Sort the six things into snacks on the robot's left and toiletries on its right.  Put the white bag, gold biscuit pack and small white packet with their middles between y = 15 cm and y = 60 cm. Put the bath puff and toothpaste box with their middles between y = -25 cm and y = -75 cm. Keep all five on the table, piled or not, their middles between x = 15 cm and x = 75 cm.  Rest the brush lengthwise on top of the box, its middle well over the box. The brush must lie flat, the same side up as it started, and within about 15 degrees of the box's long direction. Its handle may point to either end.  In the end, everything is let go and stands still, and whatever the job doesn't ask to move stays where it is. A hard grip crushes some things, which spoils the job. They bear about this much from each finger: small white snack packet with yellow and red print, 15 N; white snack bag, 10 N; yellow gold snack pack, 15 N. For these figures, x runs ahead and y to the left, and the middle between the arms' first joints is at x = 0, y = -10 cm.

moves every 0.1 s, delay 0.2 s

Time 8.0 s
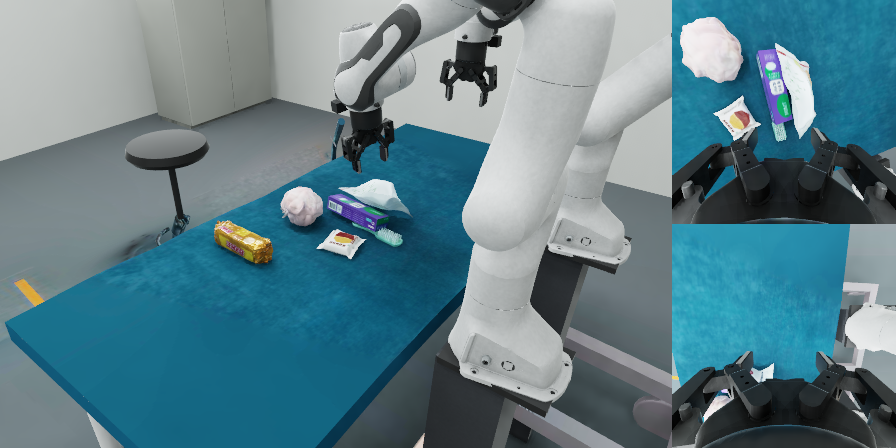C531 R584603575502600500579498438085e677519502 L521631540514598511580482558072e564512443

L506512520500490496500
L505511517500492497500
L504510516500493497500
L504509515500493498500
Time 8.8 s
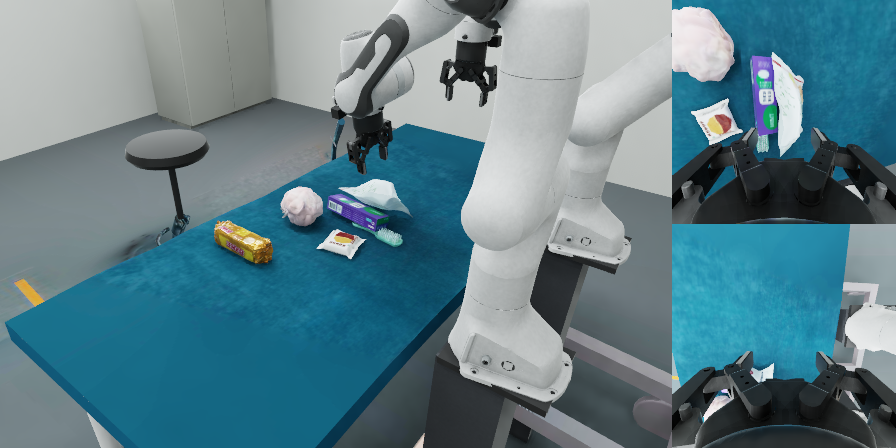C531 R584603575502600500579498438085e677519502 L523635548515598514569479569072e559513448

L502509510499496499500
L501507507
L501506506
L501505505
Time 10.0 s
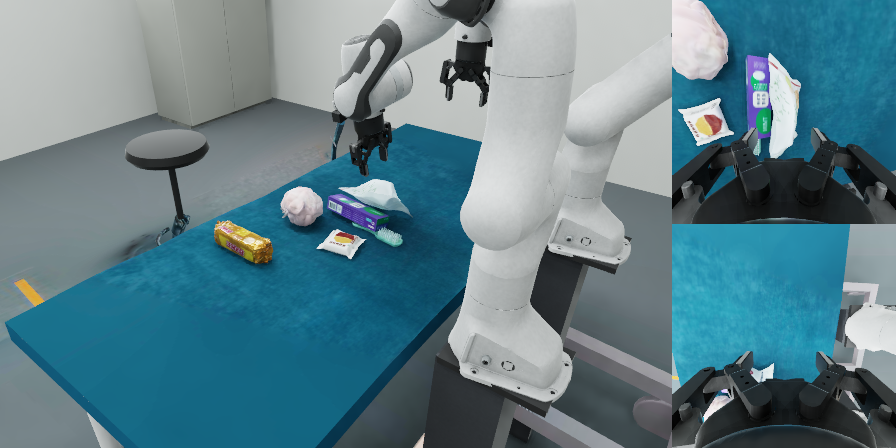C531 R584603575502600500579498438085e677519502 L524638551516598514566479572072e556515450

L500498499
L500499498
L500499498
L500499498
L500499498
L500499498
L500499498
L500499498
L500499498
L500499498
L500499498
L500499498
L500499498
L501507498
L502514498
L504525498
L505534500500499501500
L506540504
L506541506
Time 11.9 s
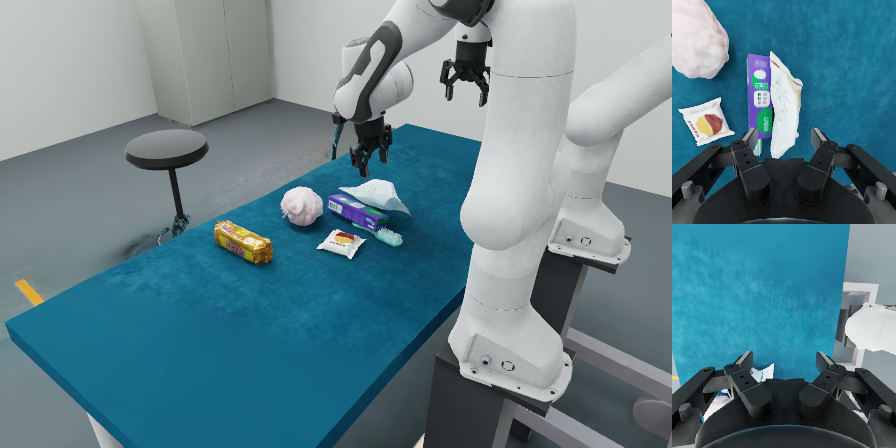C531 R584603575502600500579498438085e677519502 L524640549515598514566480572072e555515451

L505537508
L503532508
L501526507
L500522507
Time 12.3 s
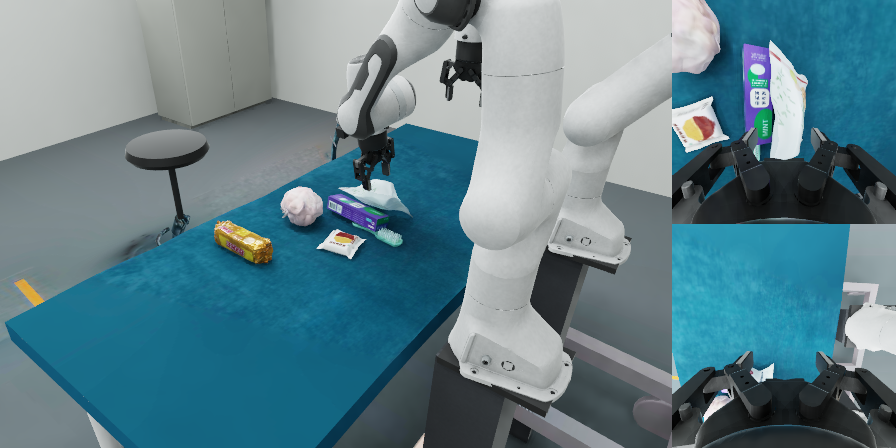C531 R584603575502600500579498438085e677519502 L526650550514598514566480572072e551517455

L500519507
L500516506
L500516506
L500516506
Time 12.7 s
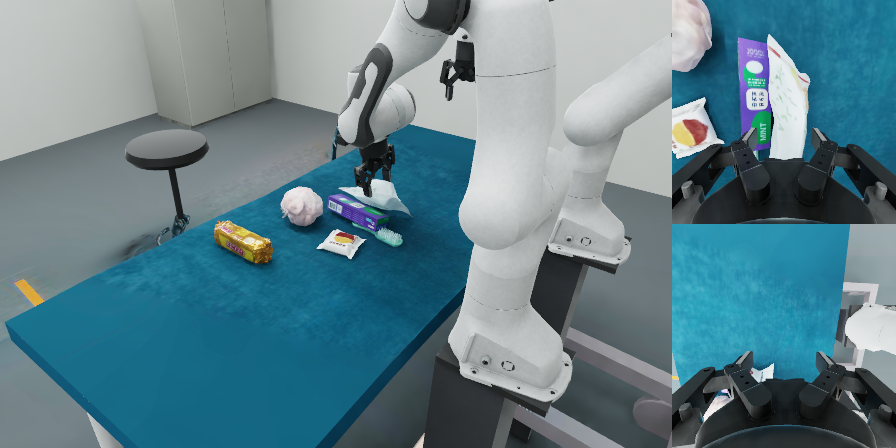C531 R584603575502600500579498438085e677519502 L527654550515598514566480572072e549519457

L499517506
L499516506
L499514506
L499511506
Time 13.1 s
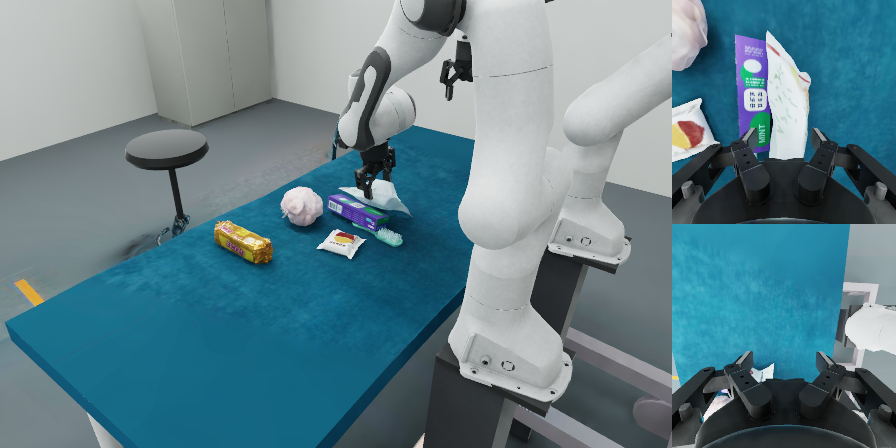C531 R584603575502600500579498438085e677519502 L527656550514598514566480572072e548519458

L498509506
L498508506
L498507506
L499506505
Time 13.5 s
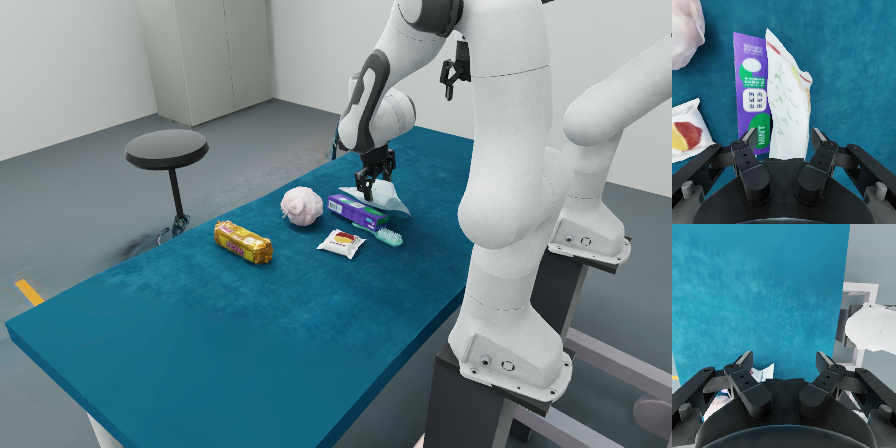C531 R584603575502600500579498438085e677519502 L527657551514598514566480573072e547520460

L499503504
L499501503
hold
hold
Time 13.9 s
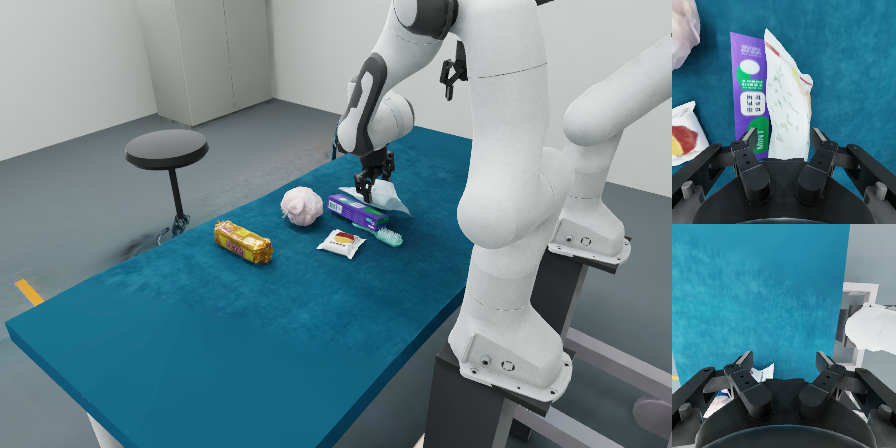C531 R584603575502600500579498438085e677519502 L527659552515598514565480573072e546521461

L501498499
L501499498
L501499498
L501499498
L501499498
L501499498
L501499498
L500499498
L500499498
L500499498
L500499498
L500499498
L500499498
L500499498
L500499498
L500499498500500500488
L500499498500500500488
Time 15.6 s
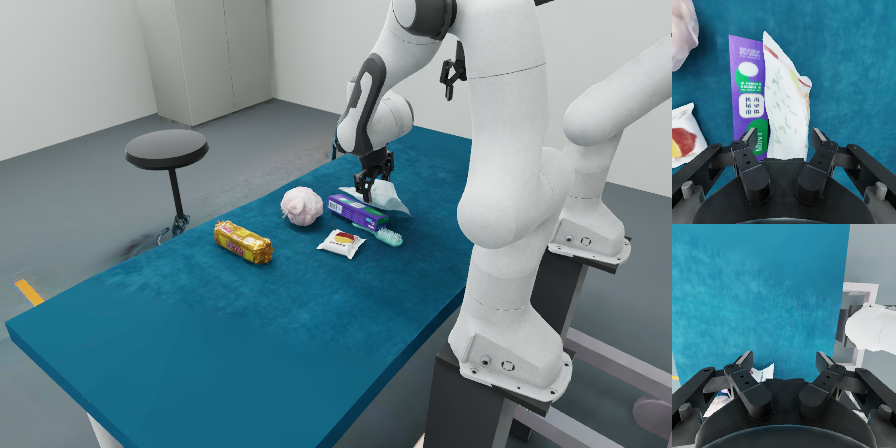C531 R584603575502600500579498438085e677519502 L527659553515598514565480573072e546521461

L500499498500500500491
L501499498
hold
hold
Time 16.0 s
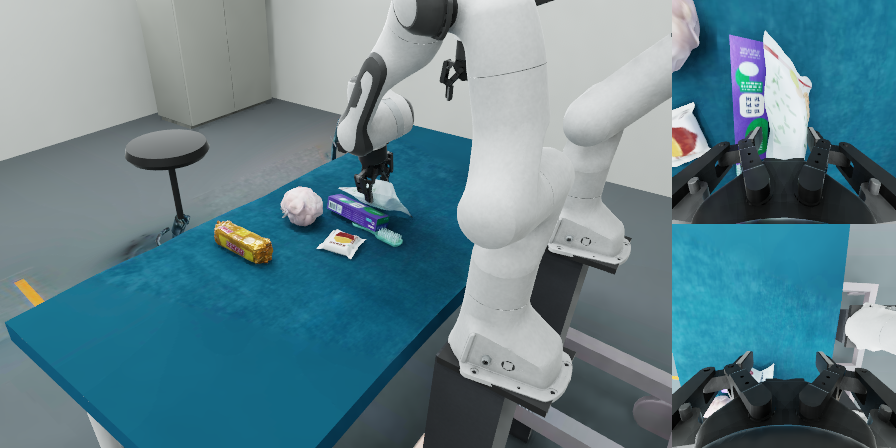C531 R584603575502600500579498438085e677519502 L527658552515598514566480573060e546521461

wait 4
L500493500
L500487500
L500476500
L501468501
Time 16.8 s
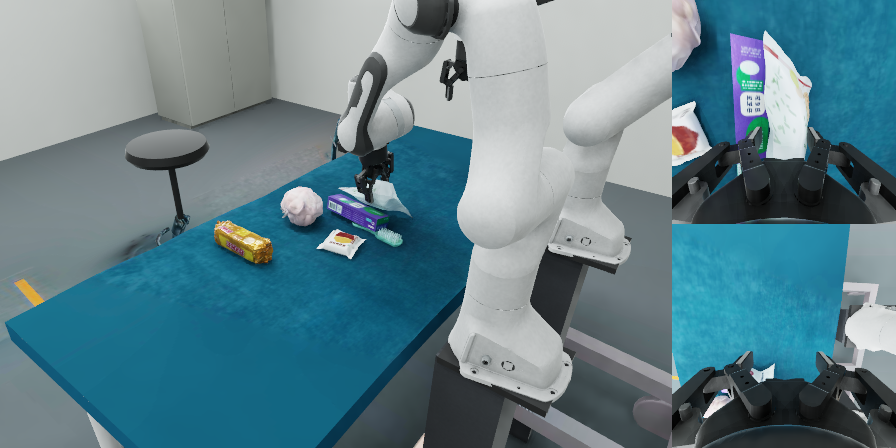C531 R584603575502600500579498438085e677519502 L526657552514598514566480573060e548520459

L501460501
L502455502
L502456502
L502459503
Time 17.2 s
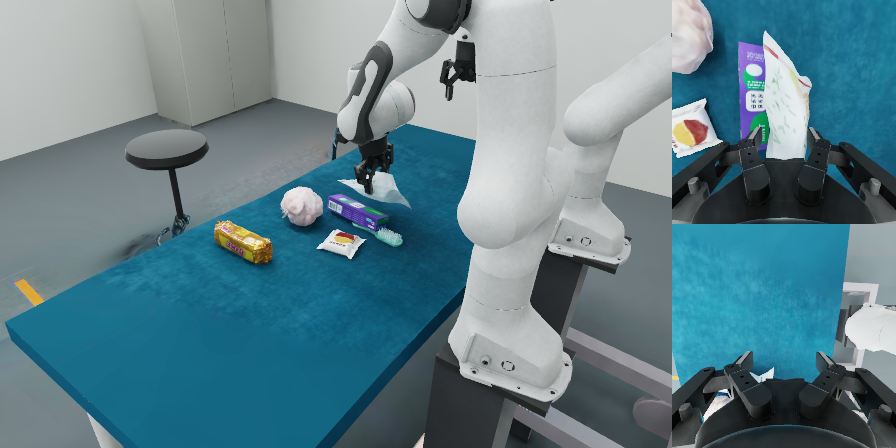C531 R584603575502600500579498438085e677519502 L526647551514598513565481574060e552517455

L502472504
L502484505
L502494505
L502499506
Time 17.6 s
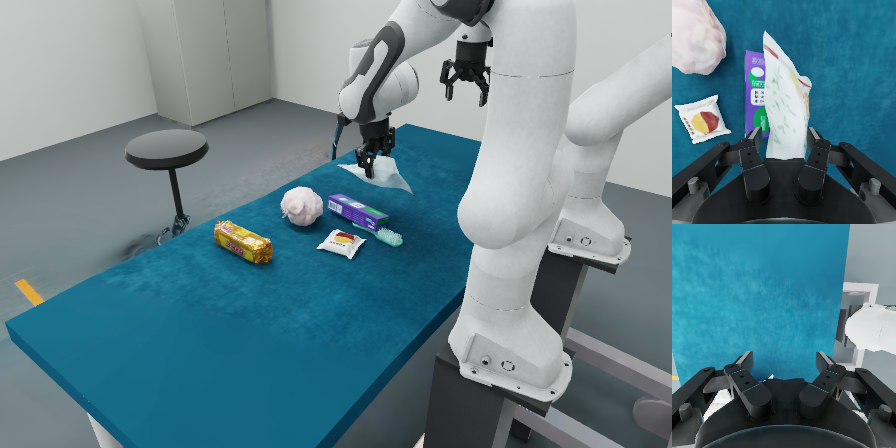C531 R584603575502600500579498438085e677519502 L526639551513598514565481574060e557515451

L501500506
L500500506
L499501505
L499502504
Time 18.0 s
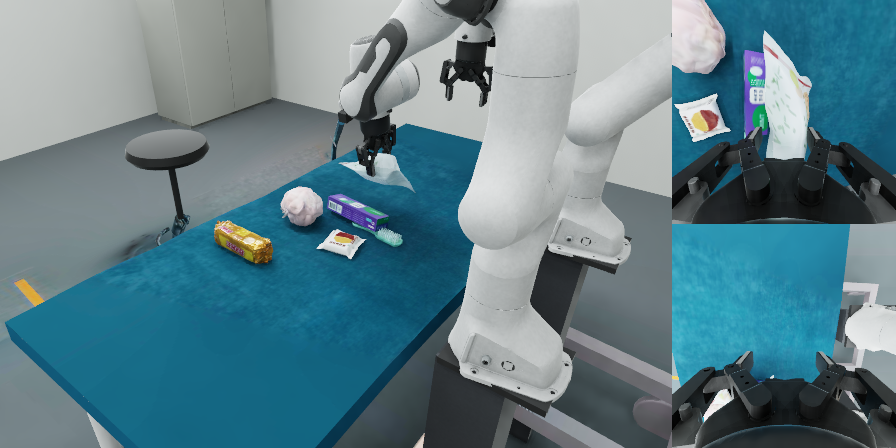C531 R584603575502600500579498438085e677519502 L527638551514598514565480573060e557514450

L500503503
L500503502
L500502501
hold
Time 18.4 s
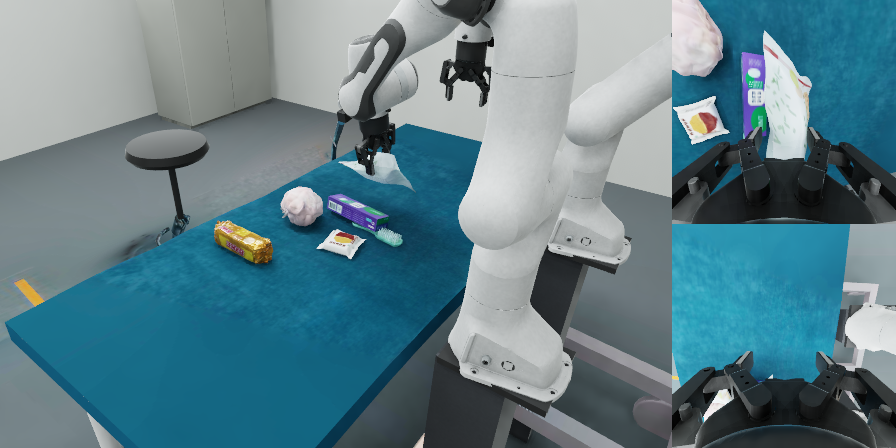C531 R584603575502600500579498438085e677519502 L527638552515598514566479573060e556515451

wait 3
L496491494
L492483489502500500500
L484478478503500499500
L478475467503500499500
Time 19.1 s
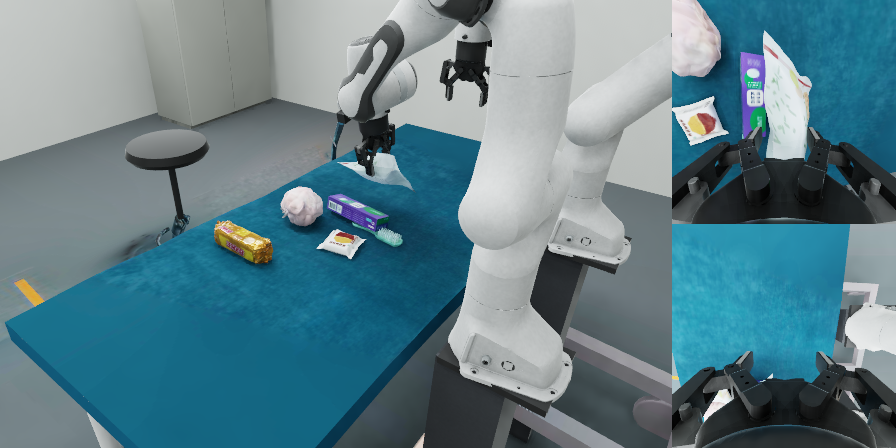C531 R584603575502600500579498438085e677519502 L526638552516598515565479573060e556514450

L480479467
L479484460502499501500
L479489456503499500500
L478492451503499499500
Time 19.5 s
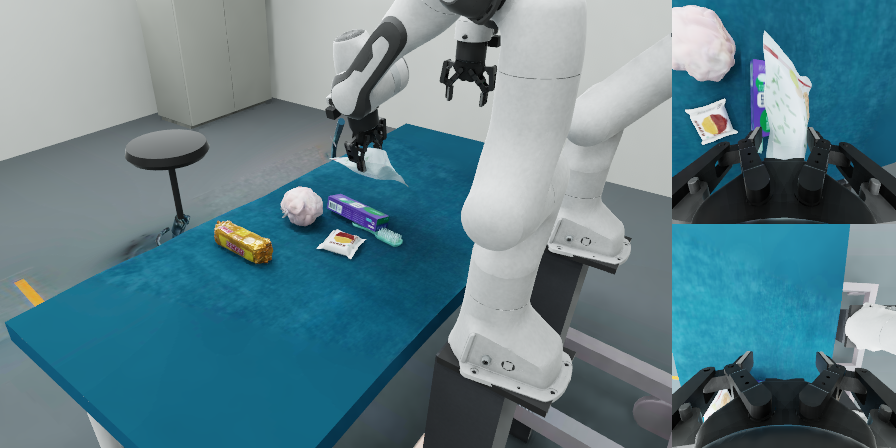C531 R584603575502600500579498438085e677519502 L518632546518597519565474572060e559513446

L483494459
L482495458502499500500
L482495458503500500500
L480496455503500500500
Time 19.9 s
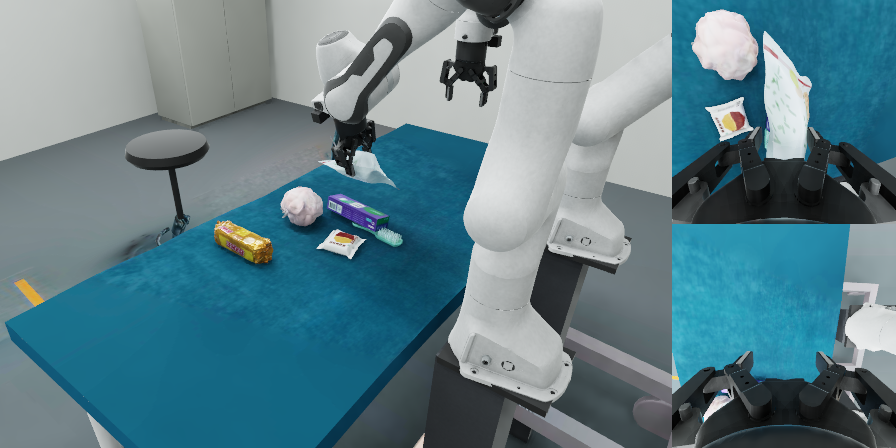C531 R584603575502600500579498438085e677519502 L512631537520596521564471571060e561512442

L483496460
L482496458503499499500
L482496458503499499500
L479497454504499499500
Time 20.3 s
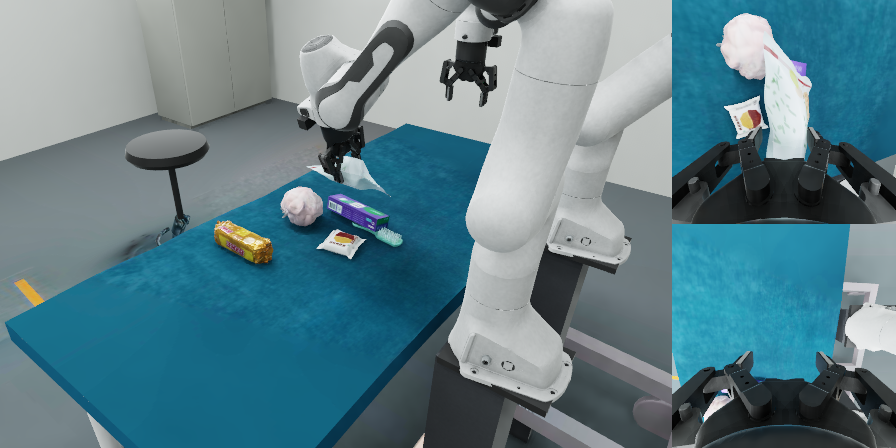C531 R584603575502600500579498438085e677519502 L505631527521595524564468570060e562511439

L484497460
L483497460503499499500
L483496460503500498500
L481496457504500498500
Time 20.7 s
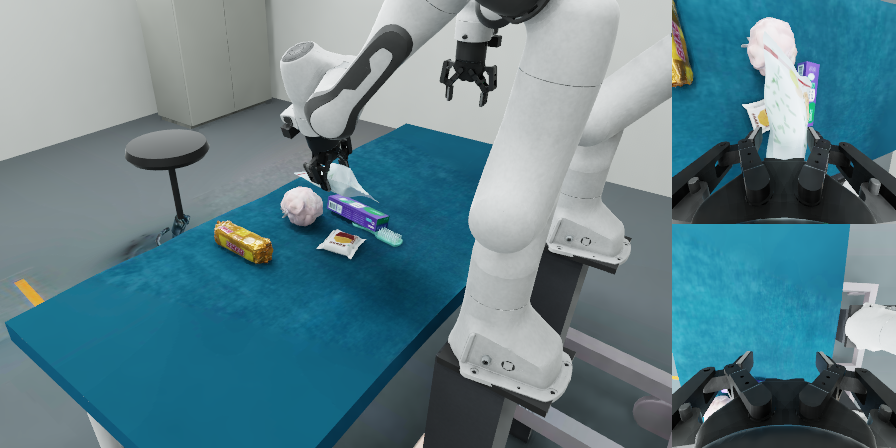C531 R584603575502600500579498438085e677519502 L497631517522594527563465569060e562511437

L485496463503499498500
L484496462503499499500
L483496462503499498500
L480496460504499498500
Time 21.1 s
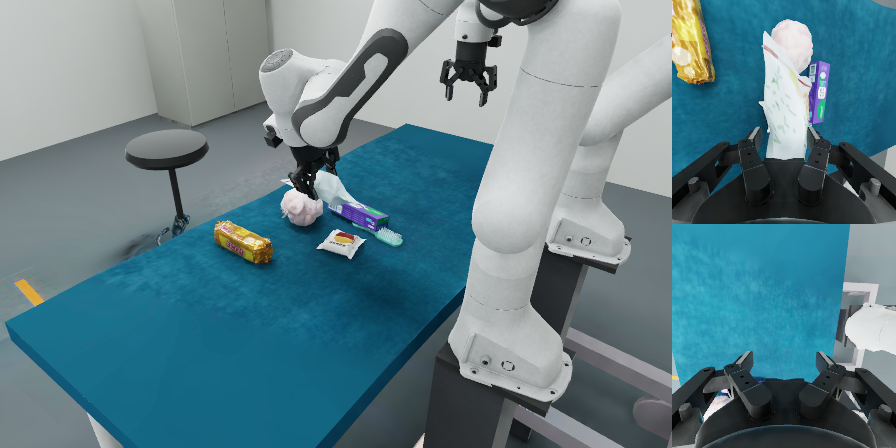C531 R584603575502600500579498438085e677519502 L489631506524592531562461568060e561511435

L484496466504499498500
L481496466504499498500
L480496466504500498500
L476497464504500497500
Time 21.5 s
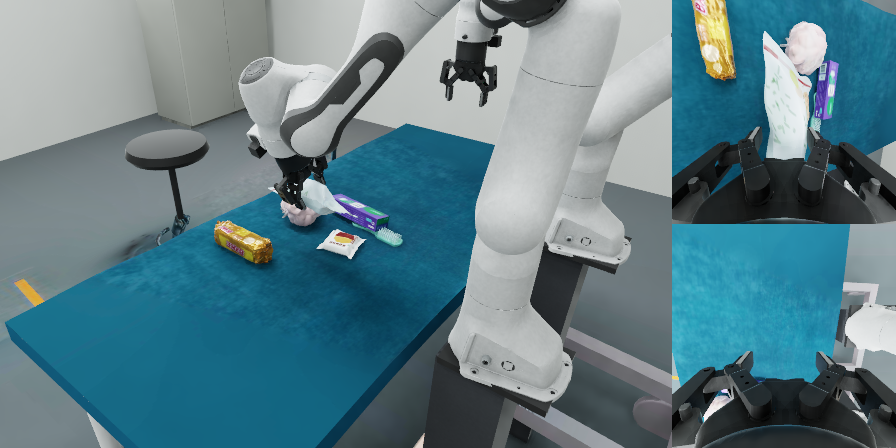C531 R584603575502600500579498438085e677519502 L483631495525591534561458567060e559511433

L479499470503500498500
L477501469503500497500
L476502468503500497500
L473502464503500496500
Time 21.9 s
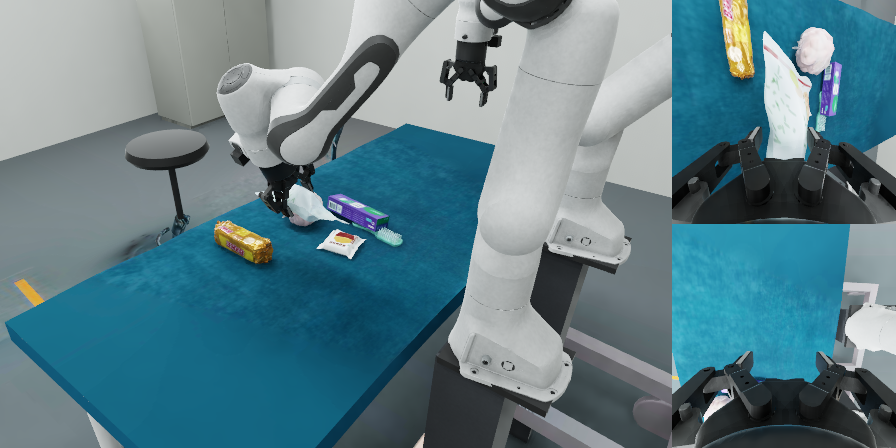C531 R584603575502600500579498438085e677519502 L476629486526589538560454565060e556511431

L477503469502500497500
L476505467502500497500
L475506466502500497500
L473507463503501496500
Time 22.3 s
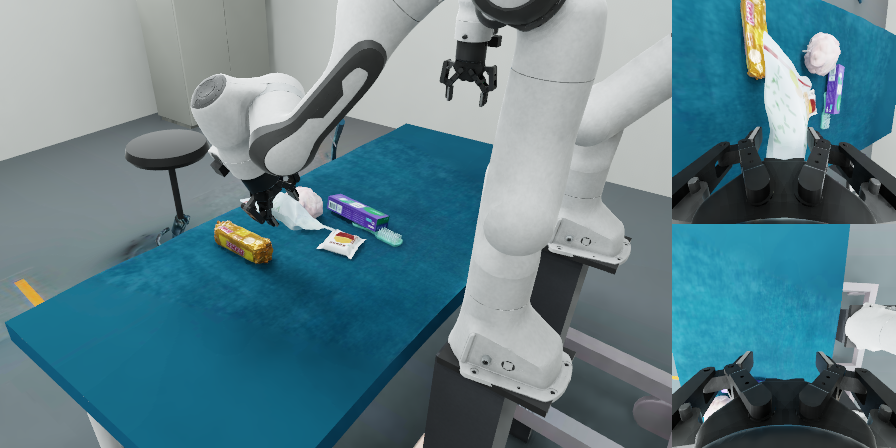C531 R584603575502600500579498438085e677519502 L469629476528587541559451564060e551512431

L477507468502501497500
L476513468502500497500
L476518468502500496500
L475522467503500496500
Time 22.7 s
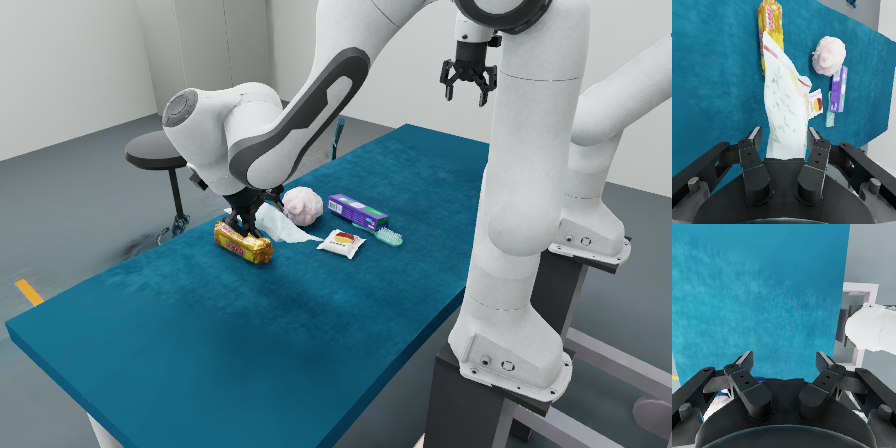C531 R584603575502600500579498438085e677519502 L462631467529585544558448562060e544514430

L479519473502500496500
L481527476503500496500
L483533480503500496500
L483539480504500496500
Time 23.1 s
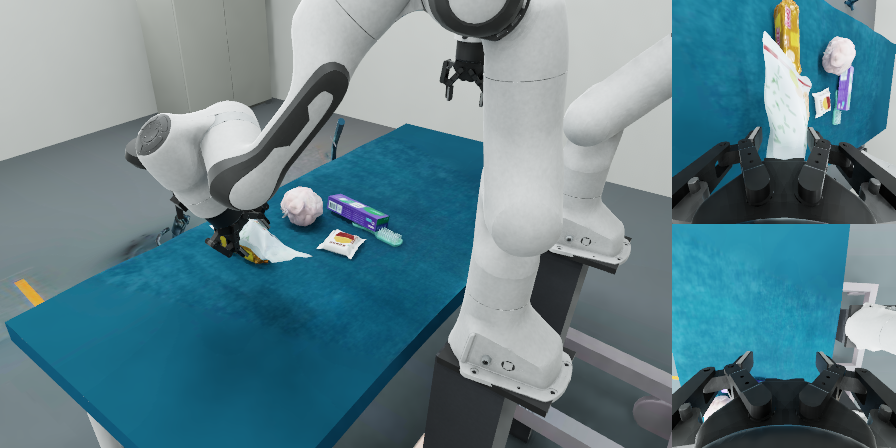C531 R584603575502600500579498438085e677519502 L456637459531583547557444561060e535518430

L486534484503500497500
L488537486503500497500
L490538489503500497500
L491538491502500497500
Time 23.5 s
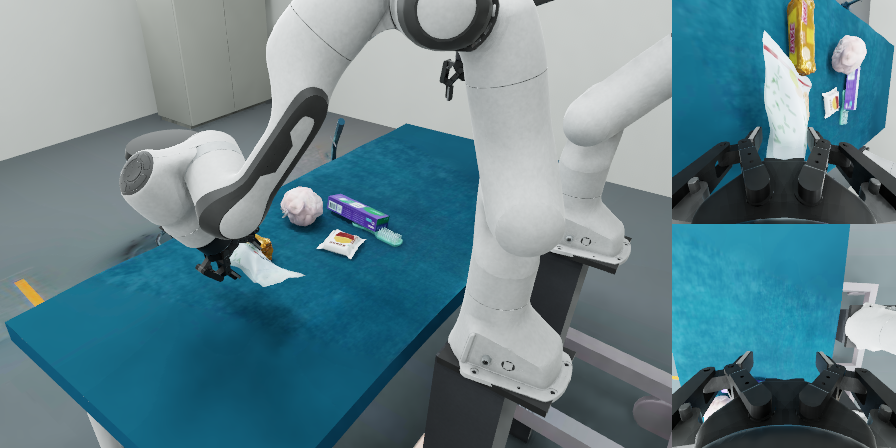C531 R584603575502600500579498438085e677519502 L453648454533580550556441558060e526523430

L493529493
L494526494
L495522496
L496520496
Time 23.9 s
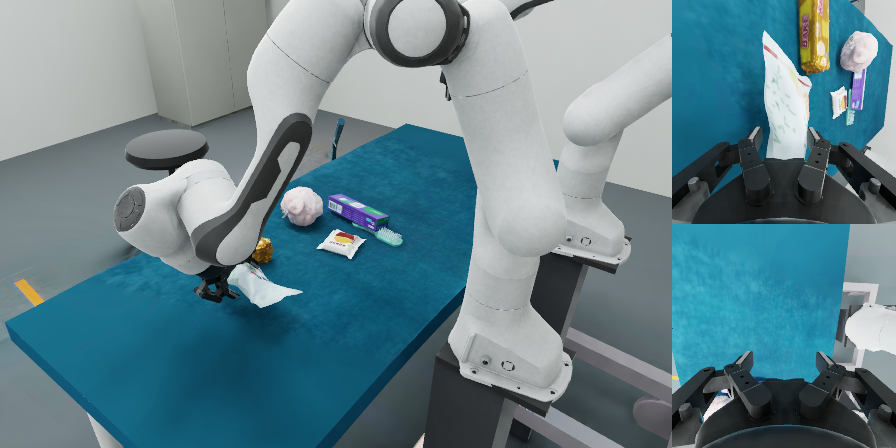C531 R584603575502600500579498438085e677519502 L452656453535578551554438557060e520527430

L496519496
L496518496
L496516496
L496515497
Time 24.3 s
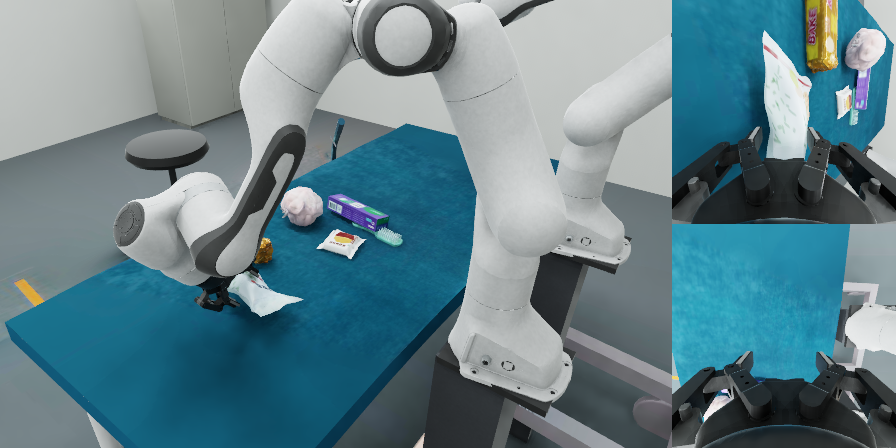C531 R584603575502600500579498438085e677519502 L452660453536578552554437556060e517530431

L496514497
L496514497
L496513497
L496510498
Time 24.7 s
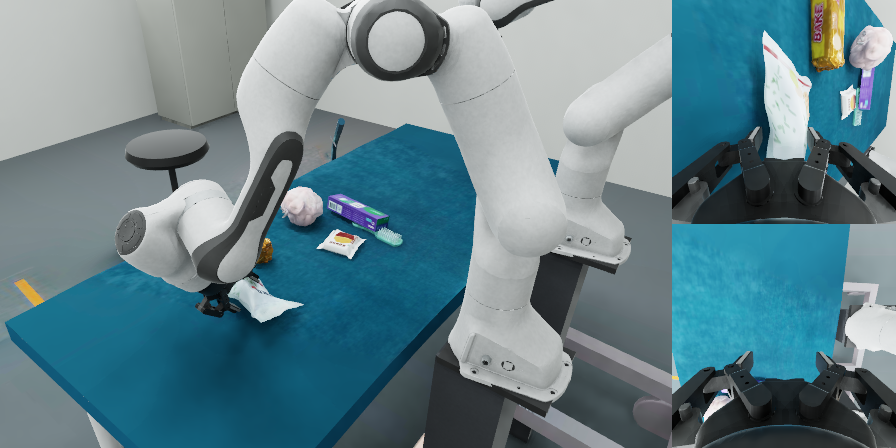C531 R584603575502600500579498438085e677519502 L452663453536578552554437556060e515531431

L496508498
L496505498
L496504498
L497504497
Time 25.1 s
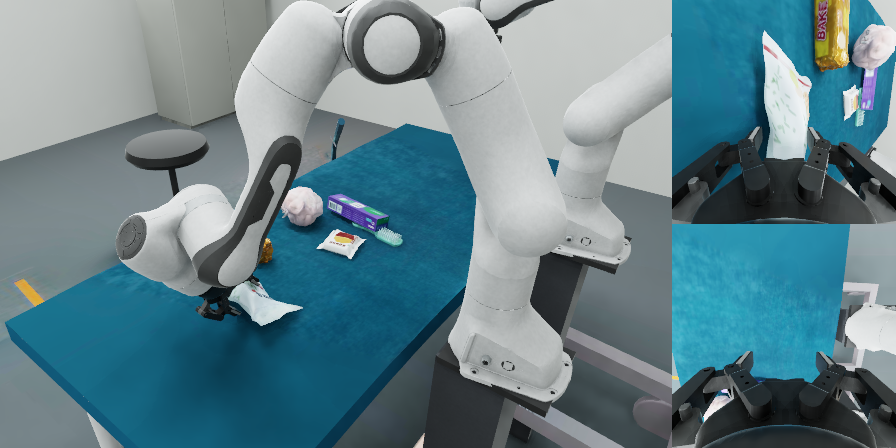C531 R584603575502600500579498438085e677519502 L452665453536578552554437556060e514532431

L497504497
L498504498
L499504498
L499503499
L500503499
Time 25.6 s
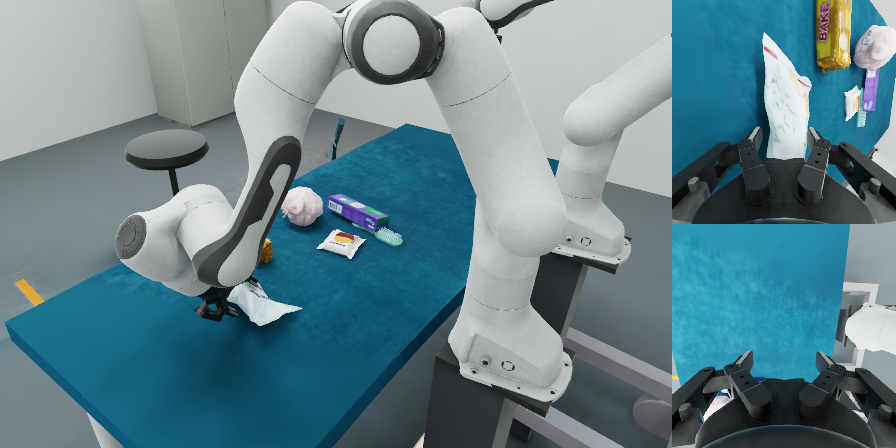C531 R584603575502600500579498438085e677519502 L451666452535578551554438557060e514532431

hold
hold
hold
L501501500500500499516
L501501500500500499516
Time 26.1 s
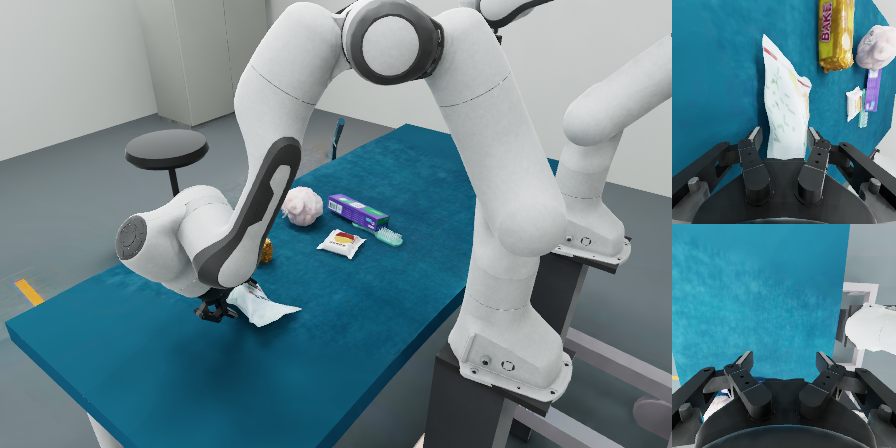C531 R584603575502600500579498438085e677519502 L451666452535579551554439557060e514533431

L501500500500500499513
hold
L499497501
L499496501
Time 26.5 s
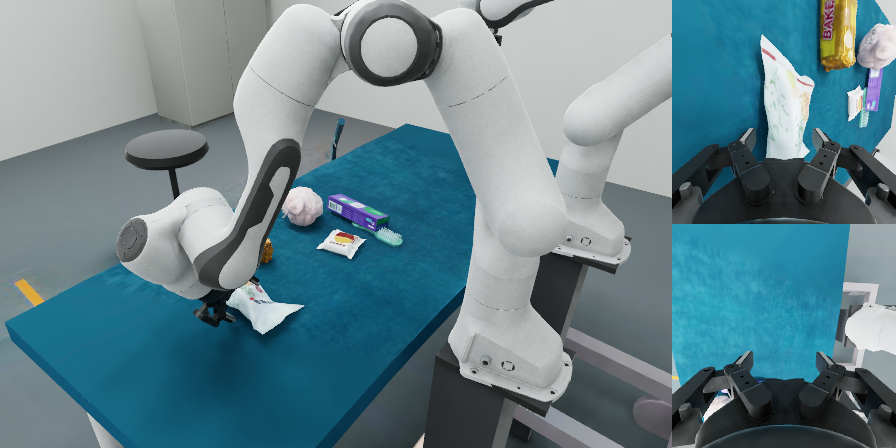C531 R584603575502600500579498438085e677519502 L451667452535578551554438557076e513533431

L499497501
L500497501
L501497501
L502498501
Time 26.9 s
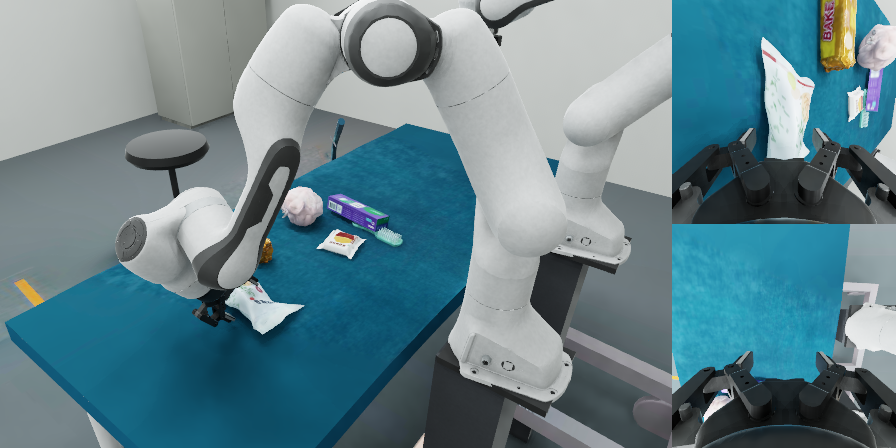C531 R584603575502600500579498438085e677519502 L450667452535579551554439557076e513533431

L502498501
L502498501
L502498500
L501498500
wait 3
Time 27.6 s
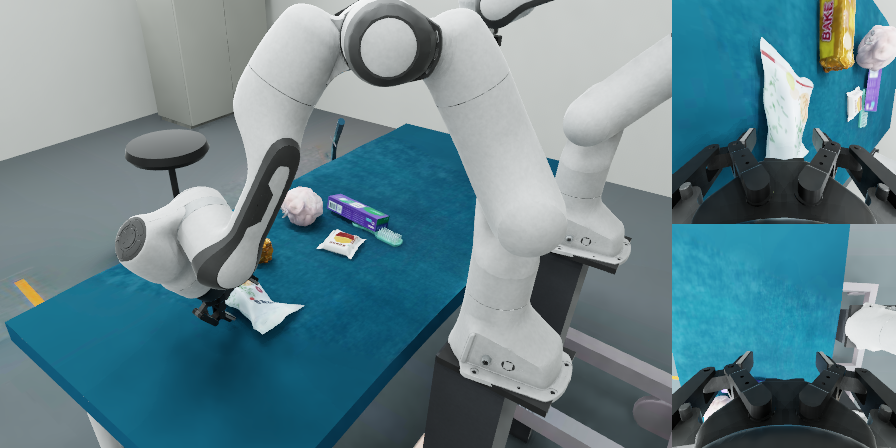C531 R584603575502600500579498438085e677519502 L451666452535578551554438557076e513533431

hold
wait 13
R490507497500494500488 L498492494
R481513493500489500488 L494484489
R469521489500483500492 L489474482
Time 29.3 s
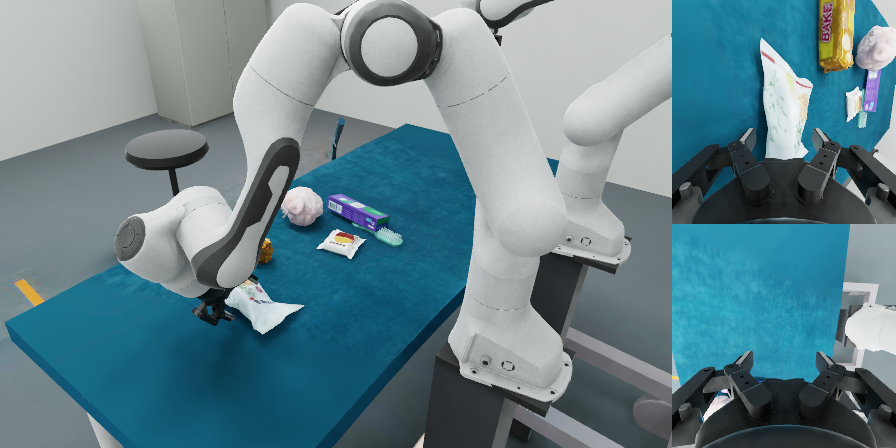C531 R584603574502600500579498439081e676518503 L451666452536578551554438557076e514532431

R461528487500479500500 L484467478
R465527489499481500500 L485471481
R464529489499481500500 L486471482
R463529489498480500500 L486473483
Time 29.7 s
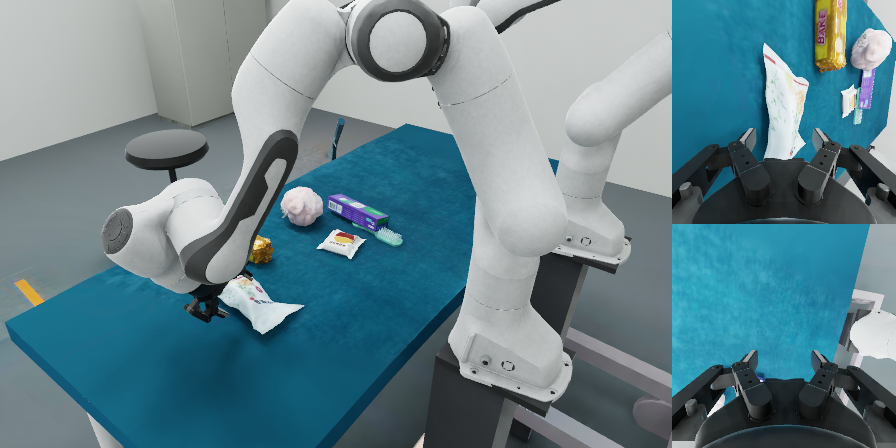C531 R575609571502600501589499455073e672516508 L447657446535578551554438557076e516531429

R466524491498482500500 L488478486
R463525489498481500500 L488481487
R459525489498479501500 L489483488
R462521491498482501500 L491487491
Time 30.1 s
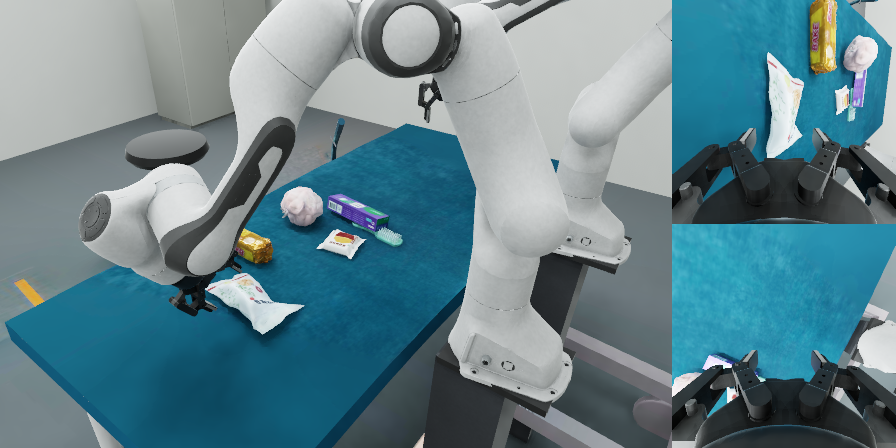C531 R568615568502600501595498470073e666513514 L444650442535578551554438558076e517529428

R460523489498481501500 L494493494
R457525489498480500500 L496497498
R461522490498482500500 L497500500
R459525489498481500500 L498501501
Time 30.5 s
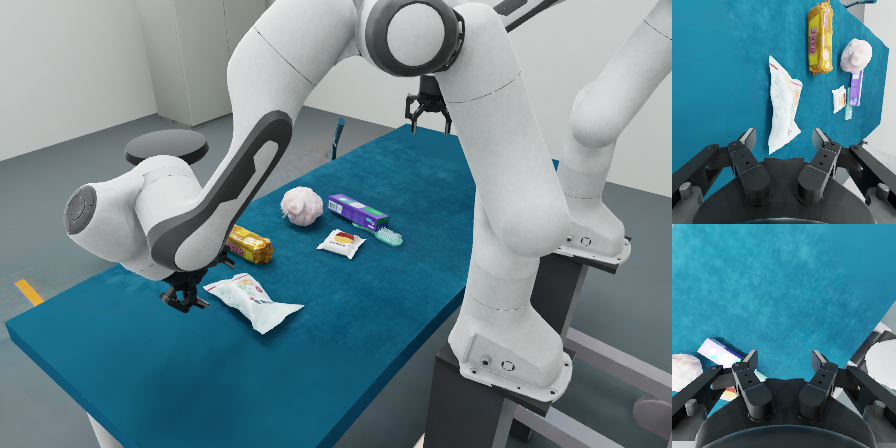C531 R558622565501600502599499489073e658511519 L442646439535578551554438558076e517529427

R457527489498480500500 L498501500
R461523491498482501500 L498501500
R459525490498481500500 L498502500
R456527489498480500500 L498502500
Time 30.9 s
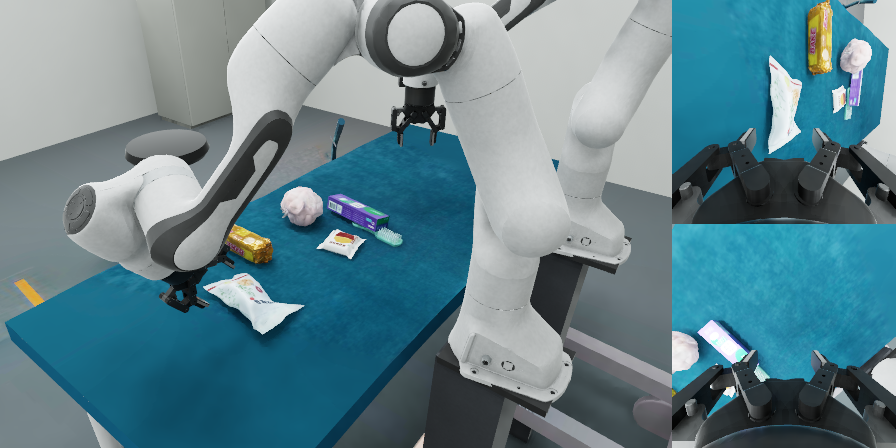C531 R548629561501600502600498510073e646510524 L442646439535578551554438558076e517529427

R460523490498482501500 L498502501
R458526489498481501500 L498502501
R457527489499479501500 L499502501
R461524491499482501500 L499502501
